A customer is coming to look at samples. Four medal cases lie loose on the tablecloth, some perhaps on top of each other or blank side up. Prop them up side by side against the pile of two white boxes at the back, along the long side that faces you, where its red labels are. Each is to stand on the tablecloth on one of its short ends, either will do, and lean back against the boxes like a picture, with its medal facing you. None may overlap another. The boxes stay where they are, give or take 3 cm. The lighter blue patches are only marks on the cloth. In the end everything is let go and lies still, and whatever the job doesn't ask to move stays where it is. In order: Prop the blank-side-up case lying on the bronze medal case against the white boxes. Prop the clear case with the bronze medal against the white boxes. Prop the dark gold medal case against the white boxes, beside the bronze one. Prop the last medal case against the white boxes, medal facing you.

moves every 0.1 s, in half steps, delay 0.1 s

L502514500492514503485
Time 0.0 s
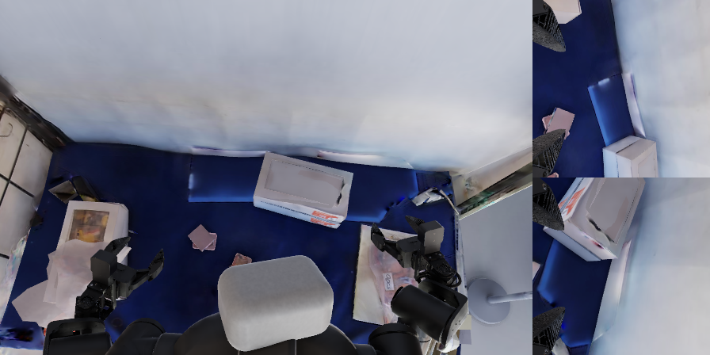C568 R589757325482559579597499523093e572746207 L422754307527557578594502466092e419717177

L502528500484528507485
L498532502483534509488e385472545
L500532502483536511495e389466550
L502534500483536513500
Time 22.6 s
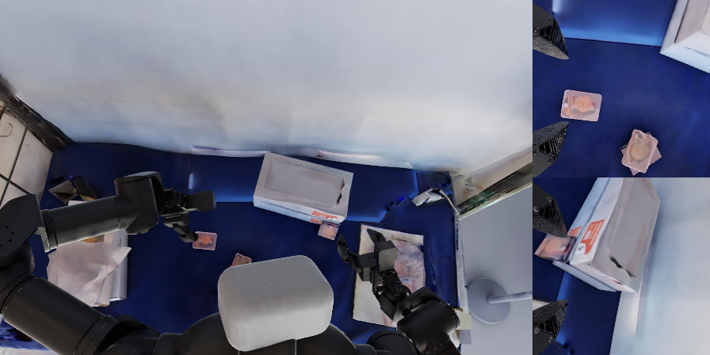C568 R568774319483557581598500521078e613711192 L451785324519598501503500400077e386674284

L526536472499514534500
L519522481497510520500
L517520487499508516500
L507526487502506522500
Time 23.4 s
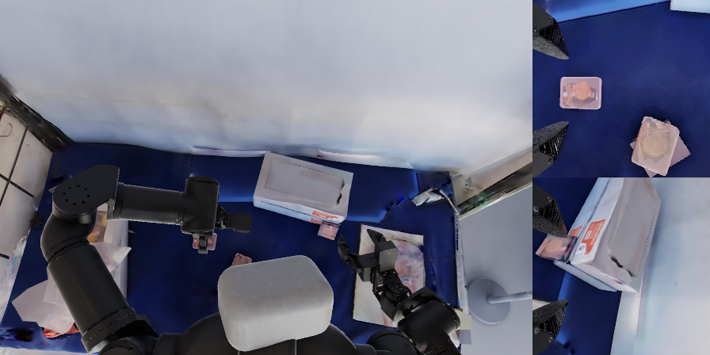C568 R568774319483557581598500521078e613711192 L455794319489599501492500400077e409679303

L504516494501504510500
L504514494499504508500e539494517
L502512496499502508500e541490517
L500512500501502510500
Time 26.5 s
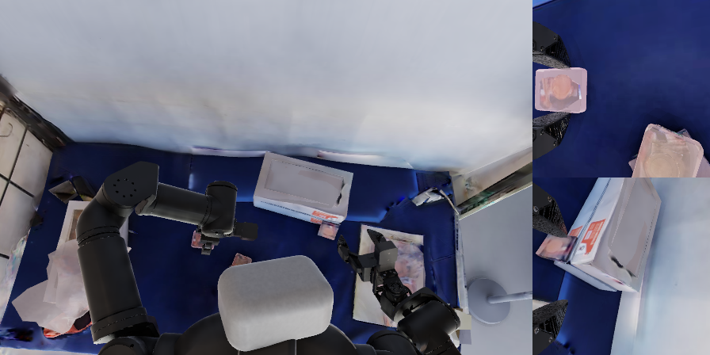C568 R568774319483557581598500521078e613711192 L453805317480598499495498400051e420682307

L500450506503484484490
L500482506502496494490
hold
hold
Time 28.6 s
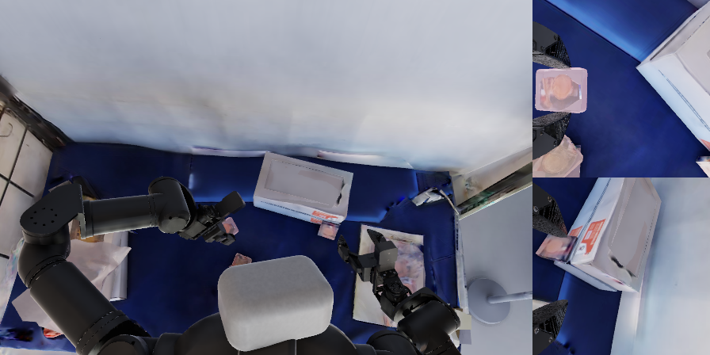C568 R568774319483557581598500521078e613711192 L475793326531593522556501417052e392687290

L537498507512472479490
L537500509515472481490
L537502509517472481490
L537502509517472481490
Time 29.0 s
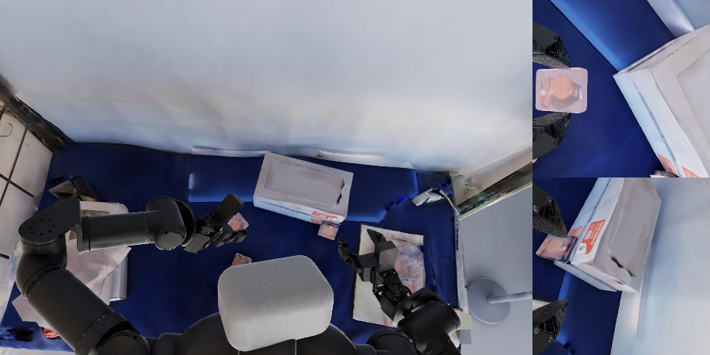C568 R568774319483557581598500521078e613711192 L483792330538583540572501430052e389694285

L537504507517472483490
L539506509519472485490
L541508507519472485490
L539510511519472487490
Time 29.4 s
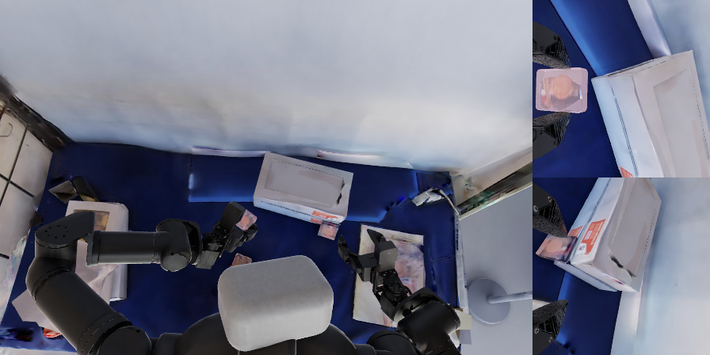C568 R568774319483557581598500521078e613711192 L490792334537571560585501447052e392704284

L535514515519472489490
L535514517519474489490
L528518522521474490490
L522520522520474493490
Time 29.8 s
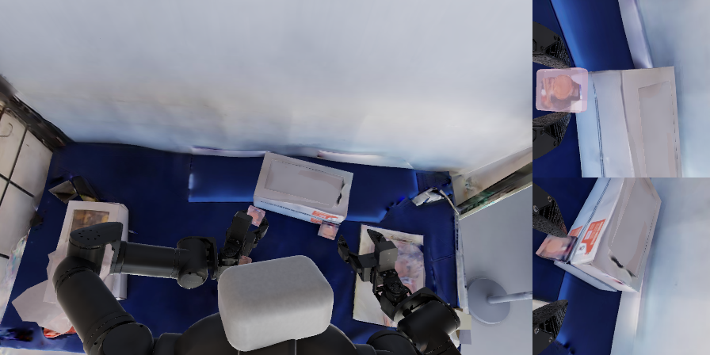C568 R568774319483557581598500521078e613711192 L496793339528556578594501466052e401716284

L513518513512482495490
L509518509504494498490
L503518514
L503514512
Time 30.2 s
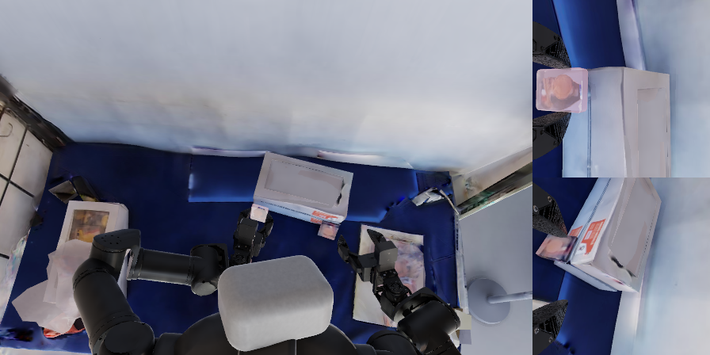C568 R568774319483557581598500521078e613711192 L498796342524552582596500472052e407723283

L505512510
L505510508
L503510508
L503510508
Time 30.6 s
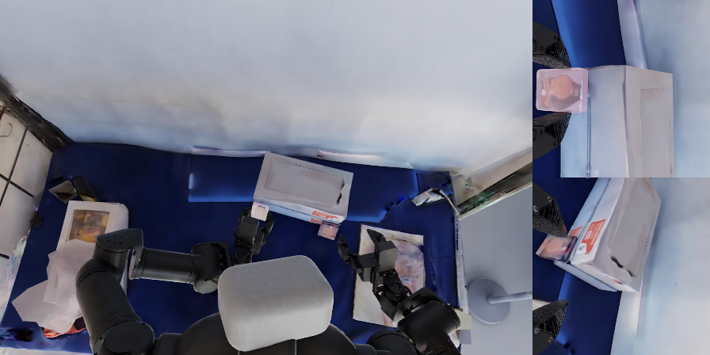C568 R568774319483557581598500521078e613711192 L498798343524552582596500472052e409724283

L503510508
L504508506
L502504502
hold
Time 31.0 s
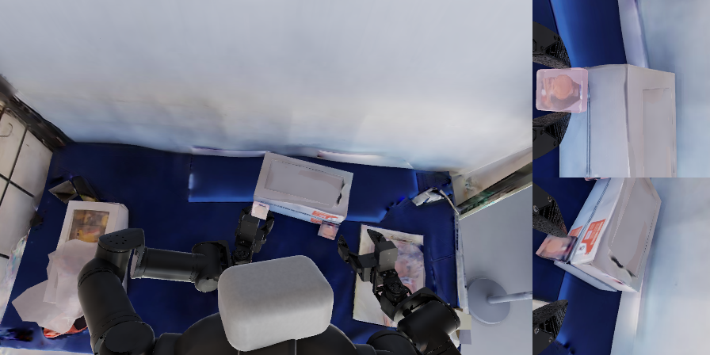C568 R568774319483557581598500521078e613711192 L499799344523552582596500472052e410724283

hold
hold
L500502500500498500514
L502502500500498500512
L500500500500500500510
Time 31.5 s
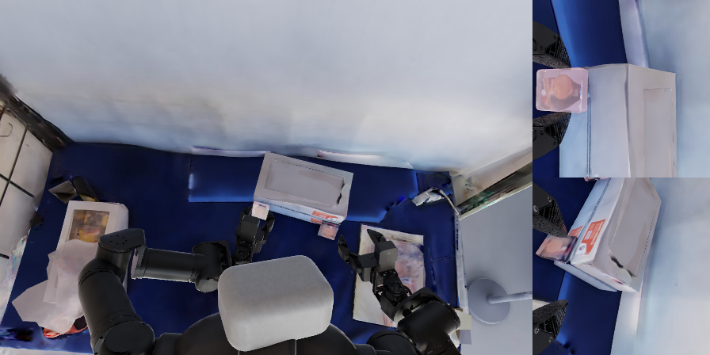C568 R568774319483557581598500521078e613711192 L499800344523552582596500473058e410725283

hold
hold
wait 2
L495490486
L492478471
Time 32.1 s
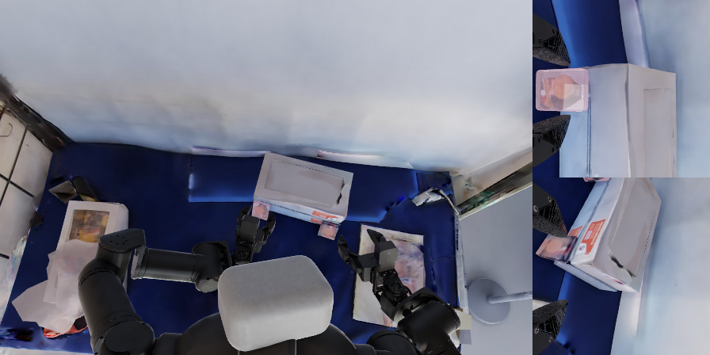C568 R568774319483557581598500521078e613711192 L499799343523552582596500473062e409724283

L492462469
L494448476
L497464492
L500490498
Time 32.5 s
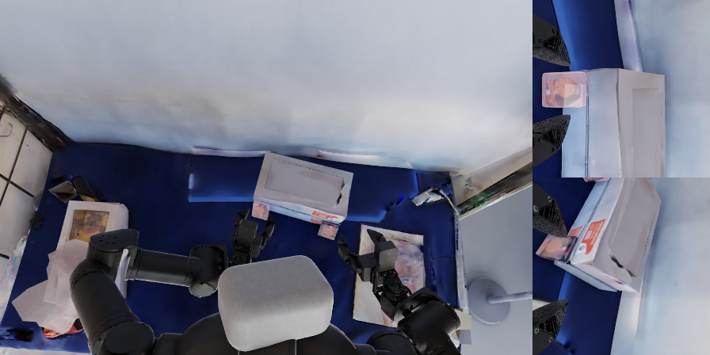C568 R568774319483557581598500521078e613711192 L498791339524551582596500473062e405722283

hold
hold
L495490490484500505516
L491478481469502510516
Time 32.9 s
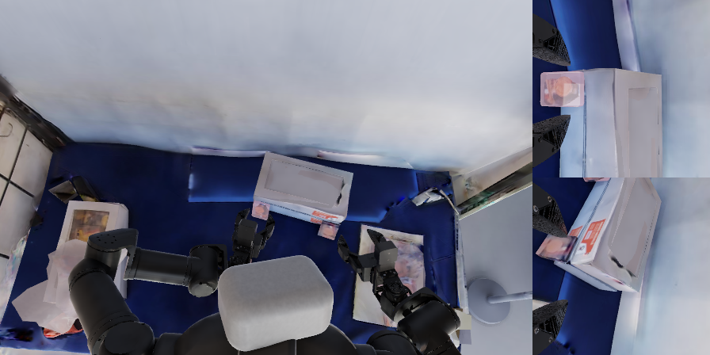C568 R568774319483557581598500521078e613711192 L497792337522557579596500473065e404719284

L493462480469502508512
L492470477469502508505
L490482471467502508500
L488482473469502510500
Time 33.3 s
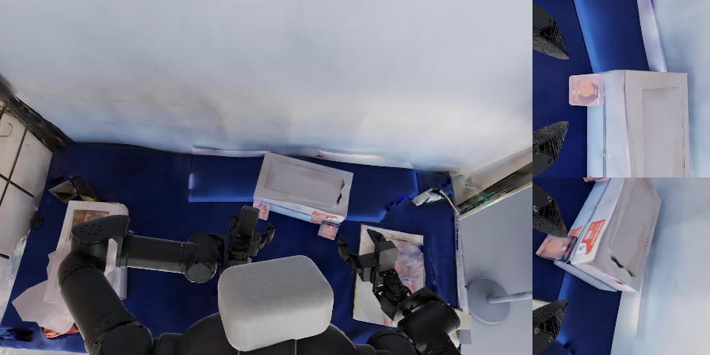C568 R568774319483557581598500521078e613711192 L495788330519577561596500471077e402711288

L488488471469502510500
L490490471467504510500
L488494471467502510500
L486494477469502510500
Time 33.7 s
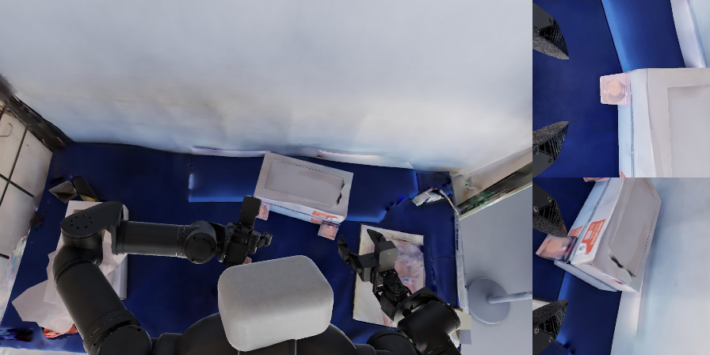C568 R568774319483557581598500521078e613711192 L492788322513592538595499469077e402704293

L488500473469502512500
L488500475469502512500
L490504471467502512500e528470530
L486506473467502512500e530470530
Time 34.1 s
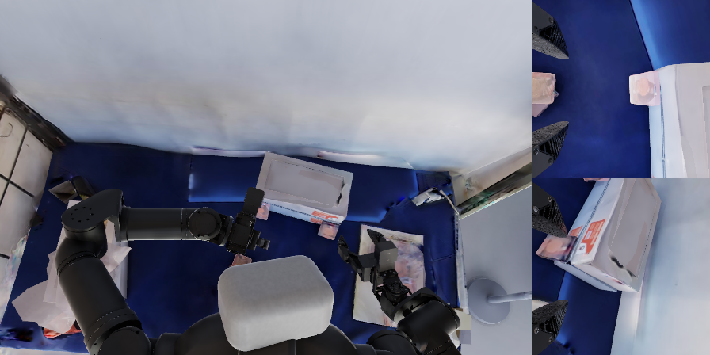C568 R568774319483557581598500521078e613711192 L489788314505599512595499468077e406700297

L486510473467504512500
L486512471467502512500
L493508486483500509500
L493510488485500509500e527486518
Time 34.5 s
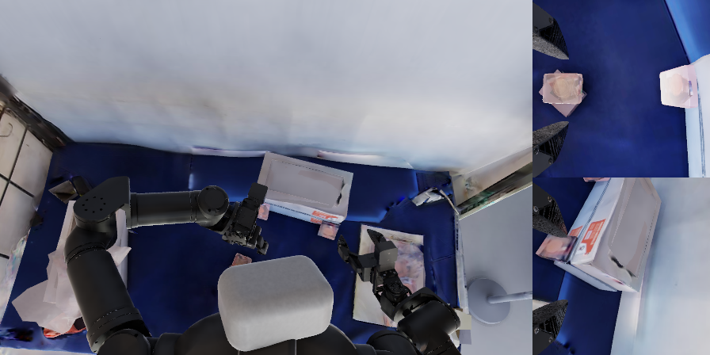C568 R568774319483557581598500521078e613711192 L487790308497600492594500467077e412697302

L491512481479502508500e534484520
L489514487481502509500
L493510492488500507500
L496508494490502505500
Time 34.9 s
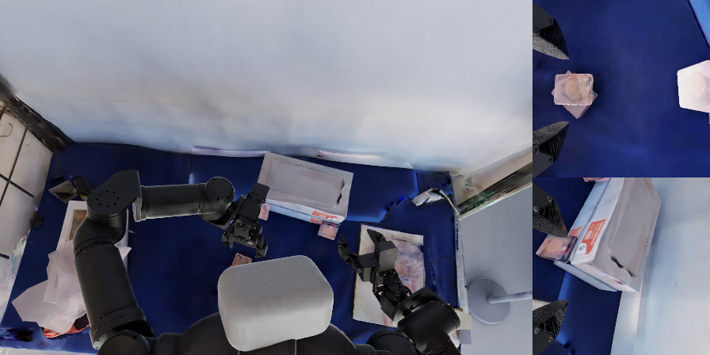C568 R568774319483557581598500521078e613711192 L485792305493597479594500466077e417696304

L495510492488502505500
L495512492490500505500
L495512492490500505500
L495510490490502505500e525498508
